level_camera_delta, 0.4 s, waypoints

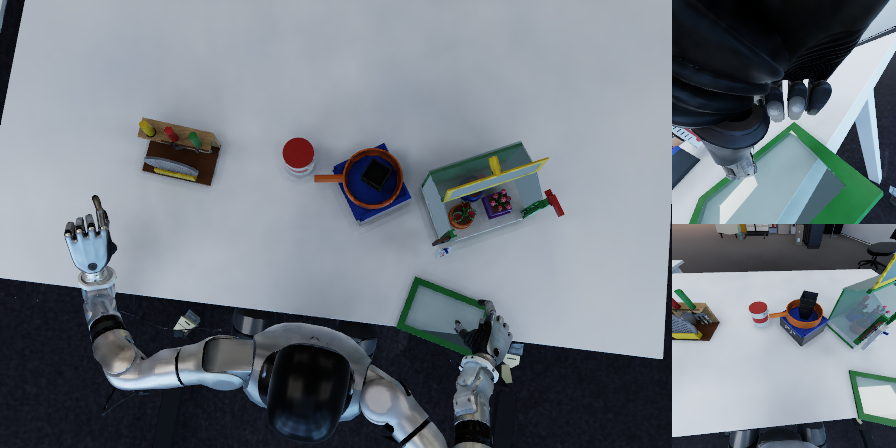R 262 1422 28, -40 81 43, -76 -3 -65, 50, tips -16 -65 136, -16 -129 133, 0 -81 80, 14 -82 76, 29 -85 72. L -445 1323 224, -9 26 96, 10 -96 26, 53, tips -11 59 137, -13 126 133, -1 80 80, 14 84 74, 31 84 74. Camera 1461, 0 99 15, 100 0 0

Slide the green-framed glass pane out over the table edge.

R501503497497503500498i500500500 L500500500500500500499t500501500r500500500
